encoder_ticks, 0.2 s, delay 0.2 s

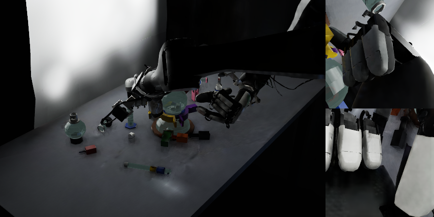R joints -54 -80 78 111 -56 43, 384 23 96, 73 54 -42, 63 -77 10, 32, tips 44 102 68, 46 44 74, 27 74 5, 40 74 -9, 51 73 -27. L joints 35 -73 84 34 -13 24, 494 113 56, -34 -60 -72, 86 -51 2, 16, tips 36 -94 67, 35 -50 69, 12 -75 5, 24 -76 -10, 38 -77 -26. Camera -248 942 737, 56 -66 -51, -76 -65 0
1429,1133,2931,3307,1408,2539,32,44,102,68,46,44,74,27,74,5,40,74,-9,51,73,-27,2443,1222,3004,2431,1896,2317,16,36,-94,67,35,-50,69,12,-75,5,24,-76,-10,38,-77,-26

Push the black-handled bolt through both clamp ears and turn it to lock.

1407,1102,2935,3240,1421,2637,38,44,102,68,46,45,74,27,74,5,40,74,-9,51,73,-27,2442,1222,3003,2432,1893,2314,0,36,-94,68,35,-50,69,12,-75,5,24,-76,-10,38,-77,-26
